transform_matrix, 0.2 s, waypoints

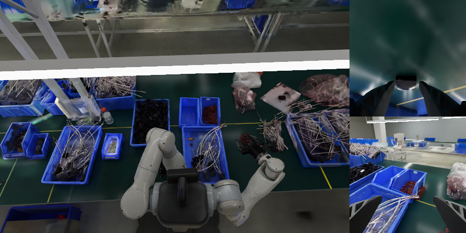R 359 -401 275, 88 37 -28, 39 -92 1, 82. L 296 106 27, 39 40 -83, -71 70 0, 40. Camera -157 36 1321, 56 -2 -83, -4 -100 -1
right matrix: 0.252 0.392 0.885 0.359 0.115 -0.920 0.374 -0.401 0.961 0.008 -0.277 0.275; gripper: 0.082
left matrix: -0.580 -0.715 0.390 0.296 -0.592 0.699 0.401 0.106 -0.559 0.001 -0.829 0.027; gripper: 0.040

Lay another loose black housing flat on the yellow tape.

left matrix: -0.539 -0.770 0.341 0.319 -0.667 0.638 0.386 0.116 -0.514 -0.019 -0.857 0.064; gripper: 0.039
